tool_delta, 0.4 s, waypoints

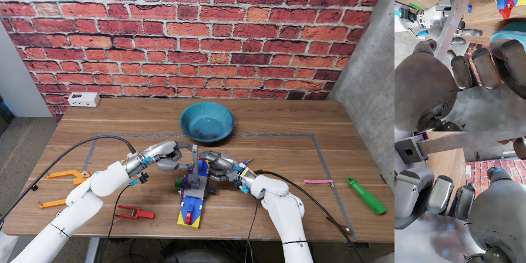R 13 734 520, -96 -20 18, 5 -78 -63, 32, tips -21 -135 248, -18 -175 248, -3 -137 150, 18 -140 143, 34 -151 127. L -14 680 463, 87 48 -14, 17 -2 99, 25, tips -44 149 237, -43 180 236, -19 146 142, 0 150 131, 19 159 122. Camera 890, 0 75 66, 100 0 0

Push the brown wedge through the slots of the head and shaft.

R449533411491498512502t500500500i500500500m500500500 L524498461501517500512t498496501i498505501
